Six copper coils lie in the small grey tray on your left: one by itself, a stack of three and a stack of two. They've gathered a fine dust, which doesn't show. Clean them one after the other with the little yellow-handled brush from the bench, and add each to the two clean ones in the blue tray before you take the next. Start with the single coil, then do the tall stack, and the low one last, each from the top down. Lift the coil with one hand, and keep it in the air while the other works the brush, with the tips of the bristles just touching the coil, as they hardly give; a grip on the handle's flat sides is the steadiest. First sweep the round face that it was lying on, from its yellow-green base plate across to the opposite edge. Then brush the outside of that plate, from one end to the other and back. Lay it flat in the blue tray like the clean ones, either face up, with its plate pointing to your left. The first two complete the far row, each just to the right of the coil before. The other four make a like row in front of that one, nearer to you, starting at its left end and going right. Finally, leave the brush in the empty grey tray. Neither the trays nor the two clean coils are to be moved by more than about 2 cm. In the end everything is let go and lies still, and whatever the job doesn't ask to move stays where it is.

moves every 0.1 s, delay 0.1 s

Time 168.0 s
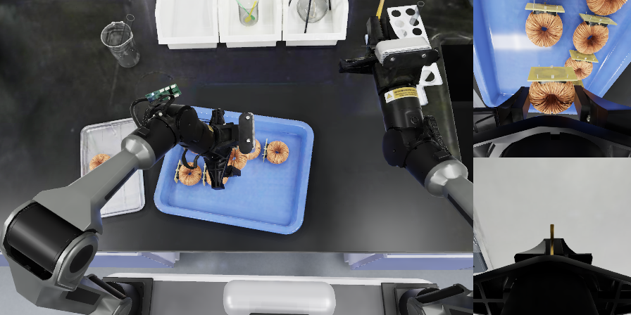C568 R552633364490490599400500490004 L490690323538592506502492600053

L503540484497513514490
L499536488498510511490
L497531494500507508490
L495527499501505506490
L494525500502504505490
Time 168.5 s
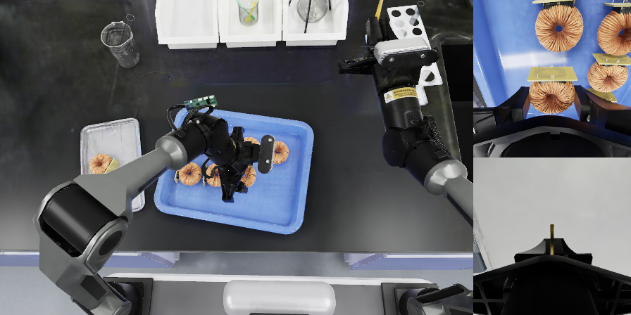C568 R551633364490491599401501490004 L494702318527596497514499599053

L492523498502504504490
L491519496501504504490
L492517497501504504490
L494516497501504504490
L495516498501504504490
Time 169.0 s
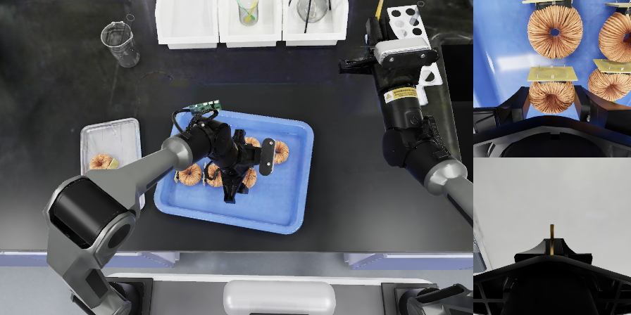C568 R552633364490490599401501490004 L494707319526597498514498599053

L495516498500504504490
L495516498500504504490
L495512498501504503490
L496508499502504502490
L496506498502504502490
